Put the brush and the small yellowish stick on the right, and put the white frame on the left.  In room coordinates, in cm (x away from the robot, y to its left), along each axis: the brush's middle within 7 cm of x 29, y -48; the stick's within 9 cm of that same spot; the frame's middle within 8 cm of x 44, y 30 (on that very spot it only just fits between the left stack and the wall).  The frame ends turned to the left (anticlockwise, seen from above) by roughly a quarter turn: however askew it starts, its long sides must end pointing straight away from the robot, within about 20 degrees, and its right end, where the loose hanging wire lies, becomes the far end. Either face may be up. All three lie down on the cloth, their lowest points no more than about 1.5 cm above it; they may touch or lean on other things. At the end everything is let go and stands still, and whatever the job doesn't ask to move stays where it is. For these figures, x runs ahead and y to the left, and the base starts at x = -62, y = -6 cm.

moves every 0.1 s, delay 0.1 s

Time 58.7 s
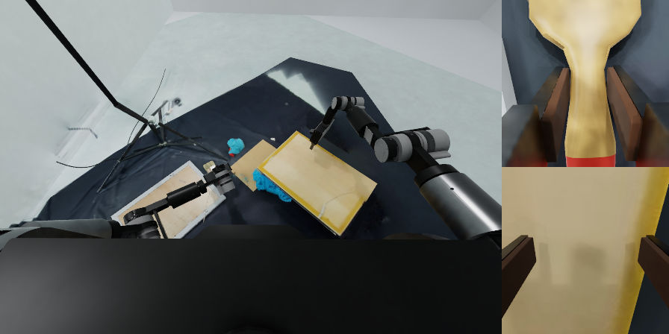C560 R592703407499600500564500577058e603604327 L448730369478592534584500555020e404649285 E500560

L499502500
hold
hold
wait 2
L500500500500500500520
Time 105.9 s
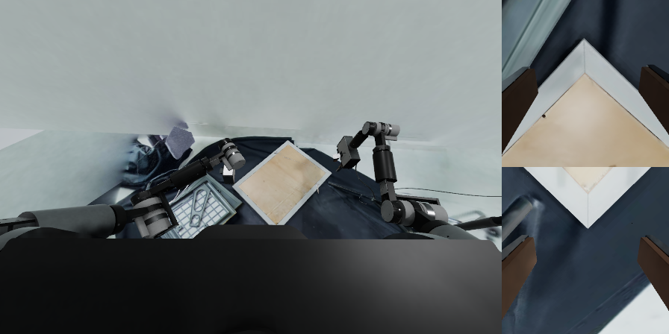C560 R619709375500600500504500600057e621644291 L474709353500600500504500600057e412639298 E500560

done
